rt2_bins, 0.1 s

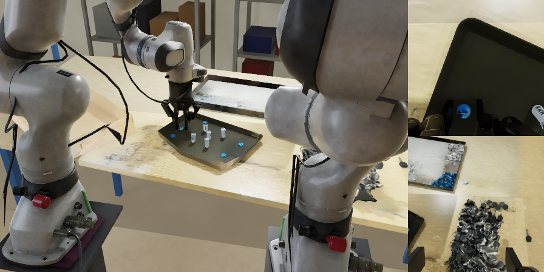R 355 -352 400, 49 -1 -87, 3 -100 3, 88. L 505 125 15, 0 0 -100, -1 -100 0, 29. Camera -644 -195 684, 84 18 -51, 20 -98 0

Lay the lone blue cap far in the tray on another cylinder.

0 128 128 128 128 128 128 0 128 128 128 128 128 129 254
